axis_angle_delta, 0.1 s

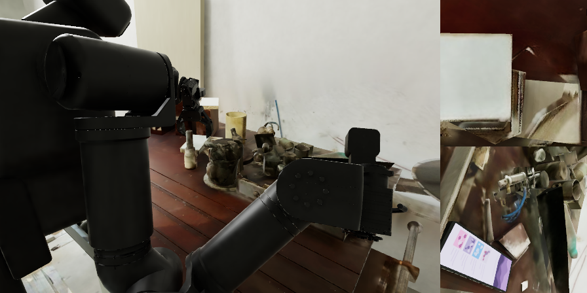R 380 -447 121, 75 30 -58, 38 -92 1, 95. L 567 207 56, 19 9 -98, 45 -89 0, 94. Camera -168 -558 478, 70 60 -39, 65 -76 0

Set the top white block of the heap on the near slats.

left position: -0.2 -0.2 -1.6; rotation: 0.26 0.94 0.22 0.4; gripper: 9.5
